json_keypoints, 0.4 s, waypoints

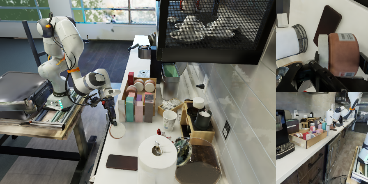R 506 -373 125, 36 -66 -66, -31 58 -75, 70. Camera 729 -1108 862, -10 83 -55, 99 12 0
{"arm": {"points": [462.2, -293.2, 204.0, 519.6, -398.7, 159.3, 491.8, -346.4, 91.2]}}

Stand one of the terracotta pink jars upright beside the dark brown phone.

{"arm": {"points": [478.3, -324.9, 170.3, 533.4, -419.9, 115.7, 518.1, -392.7, 76.2]}}
